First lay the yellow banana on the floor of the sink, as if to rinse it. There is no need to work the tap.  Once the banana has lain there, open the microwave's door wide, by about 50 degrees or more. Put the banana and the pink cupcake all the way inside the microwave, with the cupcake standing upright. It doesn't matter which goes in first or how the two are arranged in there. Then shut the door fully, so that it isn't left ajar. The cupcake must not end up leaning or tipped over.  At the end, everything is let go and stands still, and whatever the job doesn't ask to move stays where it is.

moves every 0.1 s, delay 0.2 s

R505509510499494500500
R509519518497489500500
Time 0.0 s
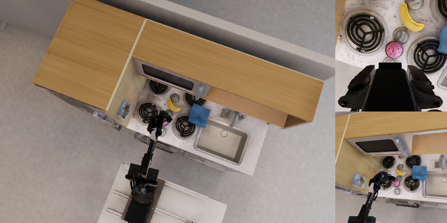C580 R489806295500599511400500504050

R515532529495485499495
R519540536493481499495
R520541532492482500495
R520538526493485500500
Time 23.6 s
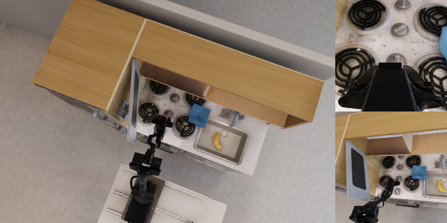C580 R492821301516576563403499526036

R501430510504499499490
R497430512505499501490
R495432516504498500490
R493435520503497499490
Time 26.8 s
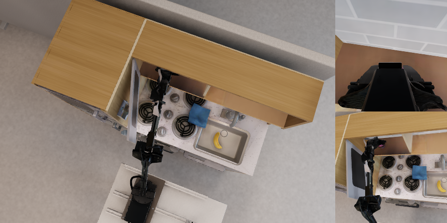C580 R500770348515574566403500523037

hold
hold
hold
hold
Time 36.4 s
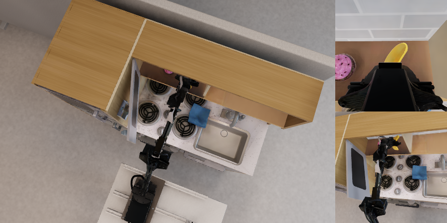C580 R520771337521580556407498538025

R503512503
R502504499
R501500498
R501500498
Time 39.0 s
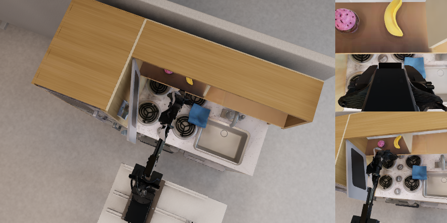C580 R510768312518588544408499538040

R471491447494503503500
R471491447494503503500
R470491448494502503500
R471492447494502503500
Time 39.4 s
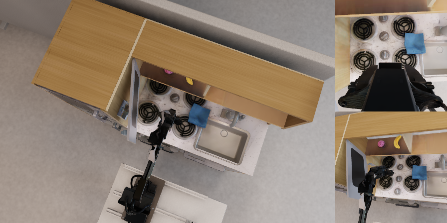C580 R499765291515592537409498542040

R471493447494502503500
R471493447494502502500
R471493448495502502500
R468493454496504502500
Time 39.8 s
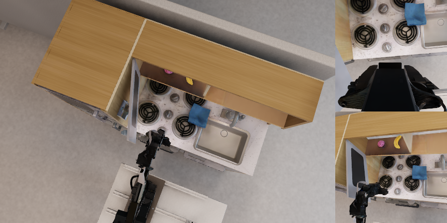C580 R488763270512596526412498547040

R465493460497505502500
R464495474499504501500
R465496485500505499500
R463497494500505499500
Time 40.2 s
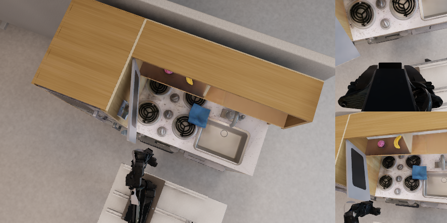C580 R475760253511598518418498558040

R461496499501506498500
R457496505502510496500
R452496510503513494500
R459497519504515490500
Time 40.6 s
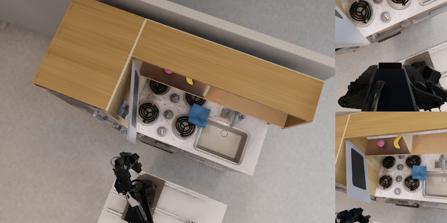C580 R462759250516597517432498574040

R469498526505517486500
R483499532505519484500
R492501535504518482500
R498501534504518483500
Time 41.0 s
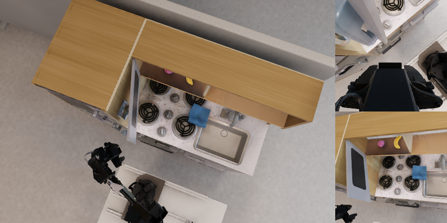C580 R449757259535592518456499590040

R501502531504517485500
R503502525503514489500
R503502519502511492500
R503501510501507495500
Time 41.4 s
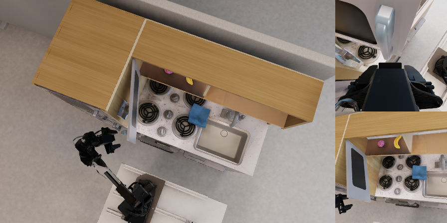C580 R448756271558580514477499597040

R502501504499503498500
R502500502
R503500501
R502500501
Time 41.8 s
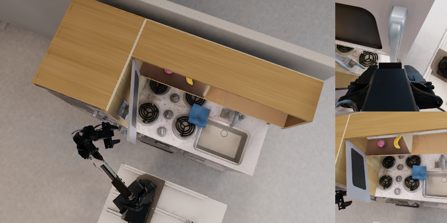C580 R448756274563577512483499599040

R502500501
hold
hold
hold
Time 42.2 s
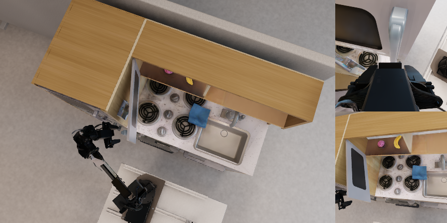C580 R448756275563577511484499599040

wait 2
R508500500501502498500
R515500499501504496500
R522499498501505495500
R528500497501506494500
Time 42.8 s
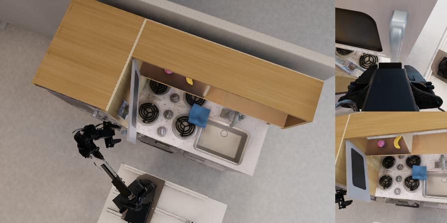C580 R450756275565575510486499599040

R531499497501499496500
R532499498500492499500
R537499500502488500500
R543499502503487500500
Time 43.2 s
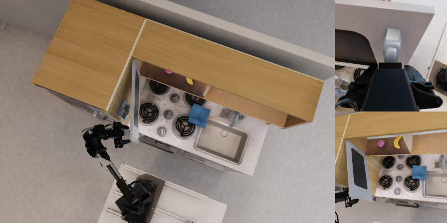C580 R460756274571570508487501599040

R550499504502485500500
R555499507502484500500
R558499511503484500500
R560499514503485499500
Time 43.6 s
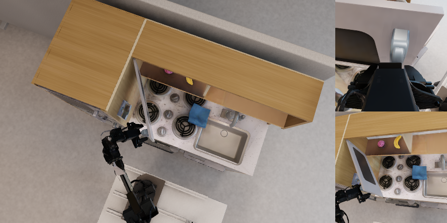C580 R476756277567569526463501593040

R559499518503486500500
R558500522503486501500
R555500526503486501500
R553501529503487500500
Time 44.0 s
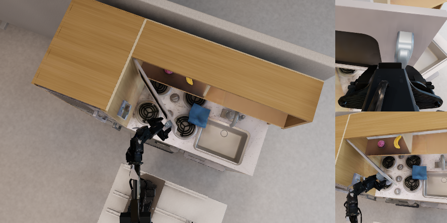C580 R497756285558567546436501577040

R547502531503488500500
R542502532502488500500
R534502531502489501500
R529502529503490501500
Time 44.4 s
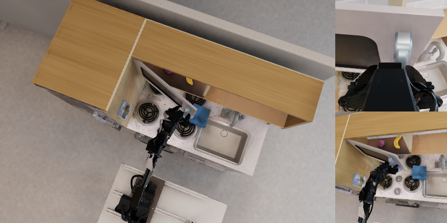C580 R514756298544566561418501558040

R522502526502491500500
R519502523502494500500
R513502519502495501500
R510502515501495501500
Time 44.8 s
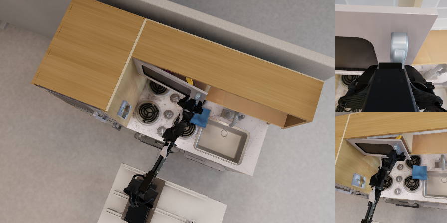C580 R524755309534565568410501544040

R506502511501496501500
R505502509501497502500
R503501507
R502501506
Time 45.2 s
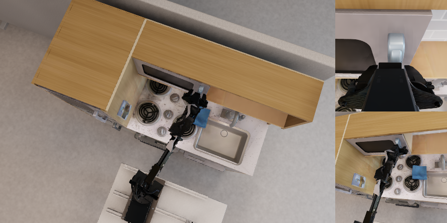C580 R527755315529564572407501537040

R501501505
R500503504
R499504503
R499504502
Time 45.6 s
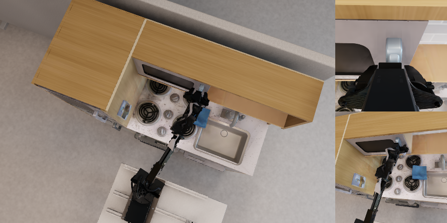C580 R528754316528563572407500536040

R499504503
R499504503
R499504502
R499503502
R499503502
R499503501
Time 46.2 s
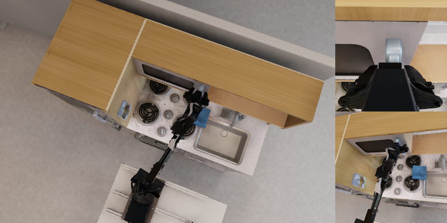C580 R528754316528563572407500537040

R500502501
R500502501
R500502500
hold
R500502500
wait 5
R496502489
R491503477
R488503467500501499508
R488492463502501497508
R491484467504501497508
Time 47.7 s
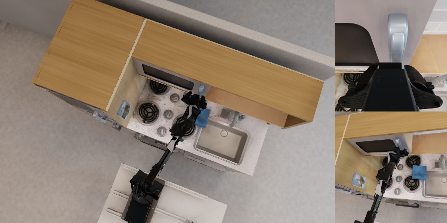C580 R525760312525567570407498536042

R494486474504501497500
R498488485503501498500
R500489492503501498500
R500490495502501498500
